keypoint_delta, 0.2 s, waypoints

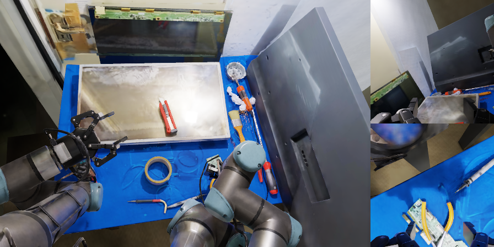R 221 923 194, 0 100 1, -94 0 33, 74. L -108 696 288, 81 12 57, 49 39 -78, 70. Camera 975, 9 91 40, 99 -10 0

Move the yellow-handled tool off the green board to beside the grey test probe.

R499510499503500496495500500 L483493511505475508491465504
